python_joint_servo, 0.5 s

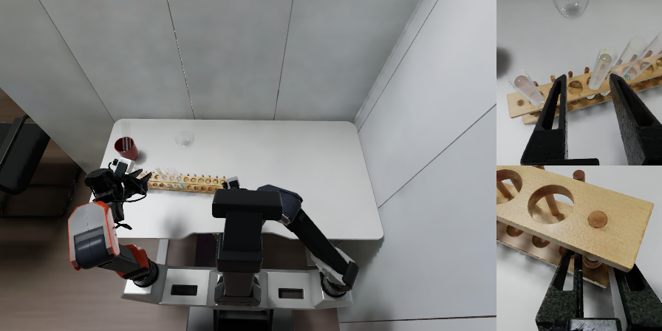R joints 56 137 -53 -55 -33 18, 331 58 44, 80 33 -50, 37 -93 -1, 16. L joints 25 79 -17 -32 -38 19, 298 349 200, 85 -26 -46, -28 -96 2, 32. Camera -153 -19 1041, 51 1 -86, 4 -100 2
right.servo_j([0.975, 2.384, -0.923, -0.956, -0.575, 0.318])
right.gripper.move(0.016)
left.servo_j([0.430, 1.385, -0.300, -0.557, -0.671, 0.336])
left.gripper.move(0.032)

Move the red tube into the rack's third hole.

right.gripper.move(0.005)
left.servo_j([0.691, 1.468, -0.404, -0.401, -0.805, 0.508])
left.gripper.move(0.034)
